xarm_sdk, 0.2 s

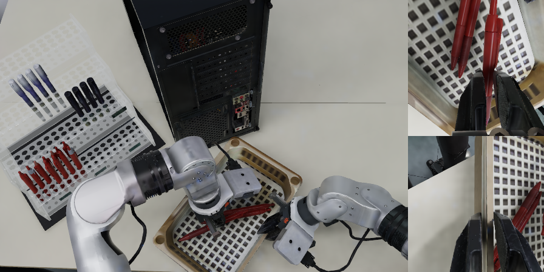R 213 -49 76, -18 63 -76, 49 72 49, 9. L 225 42 106, -14 -13 -98, -87 -46 19, 9. Camera 20 3 868, 45 8 -89, 5 -100 -7
right.set_servo_cartesian([212.8, -48.7, 76.2, 147.2, -25.8, 161.5])
right.set_gripper_position(90)
left.set_servo_cartesian([225.3, 41.6, 106.1, 169.3, -2.8, -61.8])
left.set_gripper_position(94)

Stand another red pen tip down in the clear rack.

right.set_servo_cartesian([212.8, -48.6, 76.2, 147.2, -25.9, 161.6])
right.set_gripper_position(0)
left.set_servo_cartesian([253.5, 73.4, 129.4, 178.0, -11.3, -61.3])
left.set_gripper_position(0)
